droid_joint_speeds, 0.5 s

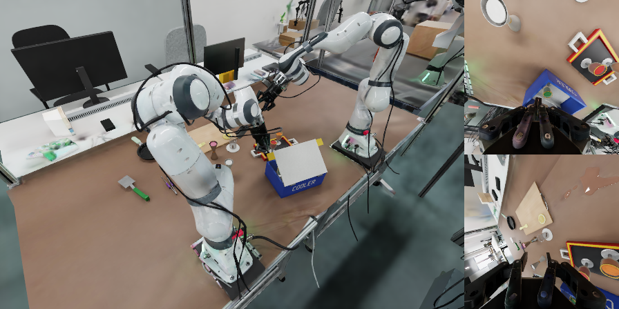R joints 40 1 2 -136 83 157 0, 419 -90 229, 16 70 -70, -45 -57 -68, 45. L joints 49 25 -107 -146 -4 136 -79, 148 104 192, -38 -17 -91, 36 -93 3, 0. Camera -352 753 964, 55 -46 -70, -64 -77 0

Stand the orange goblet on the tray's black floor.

[-0.08, 0.22, -0.06, 0.22, 0.84, -0.32, -0.71, 0.47, -0.43, 0.04, 0.47, 0.15, 0.03, -0.10, 0.26, 1.00]
